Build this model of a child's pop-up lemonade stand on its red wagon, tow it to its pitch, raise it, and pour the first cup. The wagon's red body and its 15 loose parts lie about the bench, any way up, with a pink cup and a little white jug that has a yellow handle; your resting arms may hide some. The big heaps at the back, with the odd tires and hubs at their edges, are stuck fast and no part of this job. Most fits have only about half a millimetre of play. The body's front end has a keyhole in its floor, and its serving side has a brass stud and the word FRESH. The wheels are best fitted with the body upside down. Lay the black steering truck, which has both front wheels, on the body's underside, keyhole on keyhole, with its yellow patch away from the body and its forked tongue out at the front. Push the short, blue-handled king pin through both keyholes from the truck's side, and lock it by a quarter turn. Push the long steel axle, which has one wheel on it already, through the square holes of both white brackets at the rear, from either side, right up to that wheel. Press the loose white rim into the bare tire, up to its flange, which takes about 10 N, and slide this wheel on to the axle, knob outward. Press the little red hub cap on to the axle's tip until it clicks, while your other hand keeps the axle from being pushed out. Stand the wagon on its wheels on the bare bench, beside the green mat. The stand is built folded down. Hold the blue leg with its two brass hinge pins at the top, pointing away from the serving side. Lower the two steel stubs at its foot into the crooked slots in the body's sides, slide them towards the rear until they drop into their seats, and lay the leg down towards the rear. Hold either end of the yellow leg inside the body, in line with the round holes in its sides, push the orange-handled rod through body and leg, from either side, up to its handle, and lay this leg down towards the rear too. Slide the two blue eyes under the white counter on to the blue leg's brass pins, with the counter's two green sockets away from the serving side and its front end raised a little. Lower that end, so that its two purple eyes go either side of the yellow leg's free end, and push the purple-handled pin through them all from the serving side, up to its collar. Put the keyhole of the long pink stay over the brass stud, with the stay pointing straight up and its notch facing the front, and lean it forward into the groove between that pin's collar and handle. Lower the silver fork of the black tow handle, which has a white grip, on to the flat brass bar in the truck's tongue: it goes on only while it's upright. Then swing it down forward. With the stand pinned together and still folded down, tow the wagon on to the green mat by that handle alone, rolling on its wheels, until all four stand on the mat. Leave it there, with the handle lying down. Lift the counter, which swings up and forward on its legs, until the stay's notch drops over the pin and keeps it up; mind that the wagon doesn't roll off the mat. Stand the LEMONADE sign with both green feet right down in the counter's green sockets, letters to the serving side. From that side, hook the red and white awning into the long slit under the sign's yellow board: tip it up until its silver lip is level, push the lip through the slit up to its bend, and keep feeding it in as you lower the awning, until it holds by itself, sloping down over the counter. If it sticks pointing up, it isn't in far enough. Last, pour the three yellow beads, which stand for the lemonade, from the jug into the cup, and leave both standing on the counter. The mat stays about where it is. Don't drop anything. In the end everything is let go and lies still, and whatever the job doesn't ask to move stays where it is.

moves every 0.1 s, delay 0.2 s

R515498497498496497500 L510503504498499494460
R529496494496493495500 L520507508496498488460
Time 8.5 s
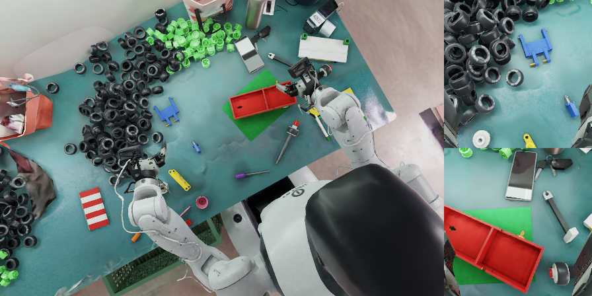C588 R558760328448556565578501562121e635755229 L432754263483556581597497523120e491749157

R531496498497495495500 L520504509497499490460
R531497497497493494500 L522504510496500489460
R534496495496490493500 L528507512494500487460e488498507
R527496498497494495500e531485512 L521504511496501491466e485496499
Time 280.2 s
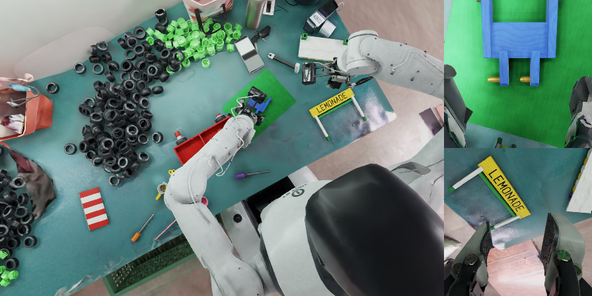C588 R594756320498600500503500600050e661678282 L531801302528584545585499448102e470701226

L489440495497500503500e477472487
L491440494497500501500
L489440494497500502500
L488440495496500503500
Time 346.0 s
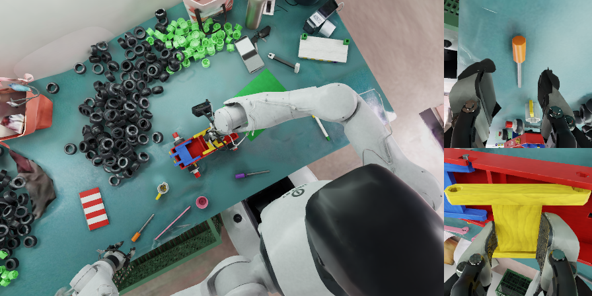C588 R486792270464591479580541544040e578697286 L401800160514598517423500563040e441675147

R500506500
R500504500
R500504500
R500506500
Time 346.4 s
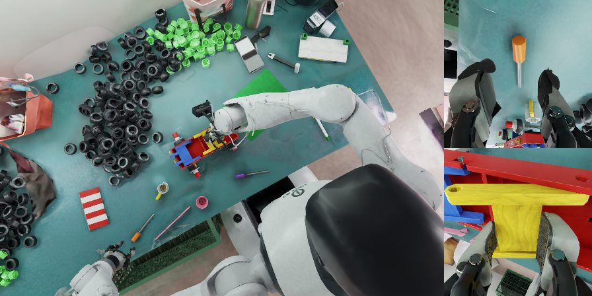C588 R486794269464591479580541544040e578698286 L401800160514598517423500563040e441675147

R501505500
hold
hold
hold
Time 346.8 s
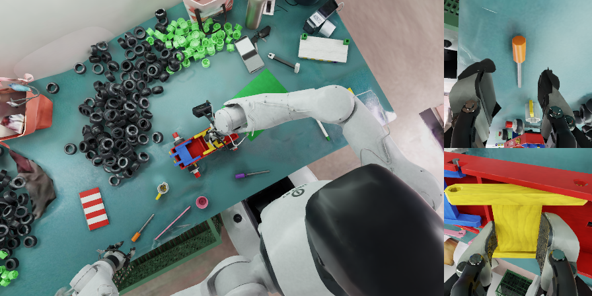C588 R486795269464591479580541544040e577699286 L401800160514598517423500563040e441676147

hold
L503514505
L505524508
L507525508
L507518502
L507516498
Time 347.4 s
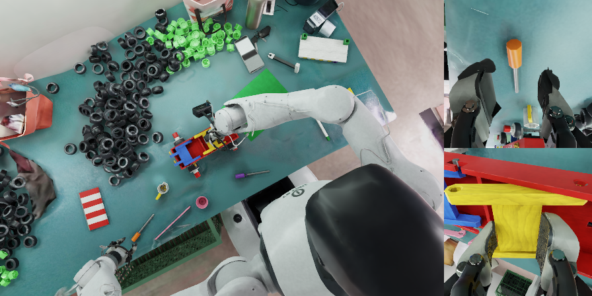C588 R486796269464591480580541544040e577699286 L402806164513598518422498563040e441680148

L503514499
L503513499
L503511498
L503509499
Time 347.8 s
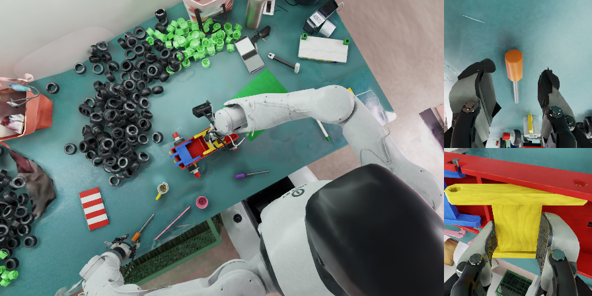C588 R486796269464591480580541544040e577699286 L403812164513598517422499563040e439684154

L502507500
L502507500
L502507500
L502506500
